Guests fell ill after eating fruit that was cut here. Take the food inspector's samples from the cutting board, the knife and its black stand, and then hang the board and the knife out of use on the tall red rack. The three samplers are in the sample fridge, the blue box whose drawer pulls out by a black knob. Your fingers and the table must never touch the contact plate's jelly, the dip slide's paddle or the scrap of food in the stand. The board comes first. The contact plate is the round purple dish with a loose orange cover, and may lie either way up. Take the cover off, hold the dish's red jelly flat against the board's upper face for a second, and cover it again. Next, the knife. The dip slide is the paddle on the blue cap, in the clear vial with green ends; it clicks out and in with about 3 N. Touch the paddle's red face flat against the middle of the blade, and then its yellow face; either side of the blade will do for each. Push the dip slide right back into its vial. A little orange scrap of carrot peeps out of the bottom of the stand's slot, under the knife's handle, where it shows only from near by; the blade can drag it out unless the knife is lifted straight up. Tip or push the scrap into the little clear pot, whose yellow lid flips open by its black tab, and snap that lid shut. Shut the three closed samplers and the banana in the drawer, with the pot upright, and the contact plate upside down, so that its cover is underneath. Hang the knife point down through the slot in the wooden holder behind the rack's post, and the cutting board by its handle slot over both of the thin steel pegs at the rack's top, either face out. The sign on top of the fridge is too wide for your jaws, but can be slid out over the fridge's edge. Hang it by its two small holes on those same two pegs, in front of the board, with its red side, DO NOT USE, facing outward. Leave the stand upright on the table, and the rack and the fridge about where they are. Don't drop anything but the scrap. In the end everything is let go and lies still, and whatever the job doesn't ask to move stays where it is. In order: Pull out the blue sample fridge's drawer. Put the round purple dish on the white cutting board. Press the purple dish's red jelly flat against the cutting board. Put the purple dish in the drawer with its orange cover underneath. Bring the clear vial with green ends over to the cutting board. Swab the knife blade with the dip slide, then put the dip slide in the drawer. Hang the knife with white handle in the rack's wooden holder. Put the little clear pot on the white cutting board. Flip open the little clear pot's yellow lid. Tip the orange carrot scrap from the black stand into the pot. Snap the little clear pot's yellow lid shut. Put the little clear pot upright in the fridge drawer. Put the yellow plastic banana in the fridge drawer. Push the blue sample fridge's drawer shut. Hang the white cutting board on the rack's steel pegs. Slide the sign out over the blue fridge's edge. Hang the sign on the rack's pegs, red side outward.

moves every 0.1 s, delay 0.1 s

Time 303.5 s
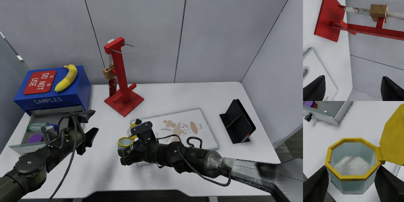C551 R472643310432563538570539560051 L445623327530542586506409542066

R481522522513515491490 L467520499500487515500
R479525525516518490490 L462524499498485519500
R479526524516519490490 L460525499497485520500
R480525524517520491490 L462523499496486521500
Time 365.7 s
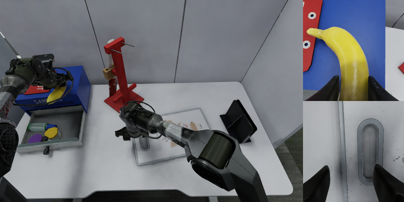C551 R479664331497599516598500519048 L398630372485585551597502525033

L498490469506483501500
L498492467506482500500
L498492472505485500500
L498503476505484500500
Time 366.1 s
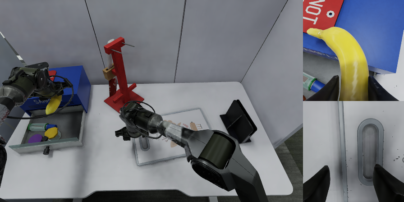C551 R479664331497599516598500519048 L397631360475584547590503544033

L499514478505483501500
L499516482505485500500
L499521493505488500500
L500525502506492500500
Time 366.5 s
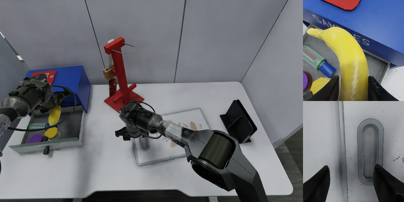C551 R479664331497599516598500519048 L395638353465584541581504559033

L502528507506493500500
L502522507504496500500
L502519507503497500500
L502516508503498500500
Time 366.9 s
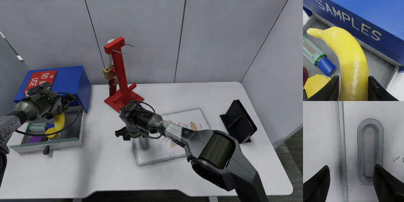C551 R479664331497599516598500519048 L395646353461583540576504565033

L503516507503498500500
L503514507503499499500
L504511506503499499500
L504509506
